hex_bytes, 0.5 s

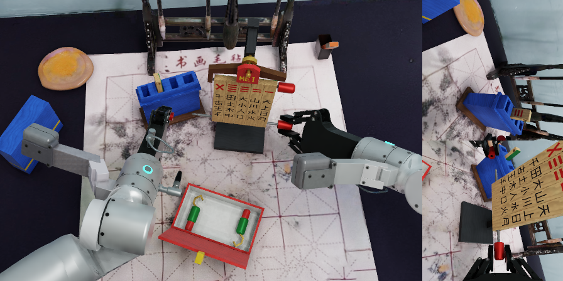R 125 709 350, -66 48 58, 10 -71 70, 15. L -77 704 363, 14 51 85, 20 -86 48, 13. Camera 808, 0 91 41, 100 0 0

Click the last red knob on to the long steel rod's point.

800800800800800800FFF77283783580088D717FFF
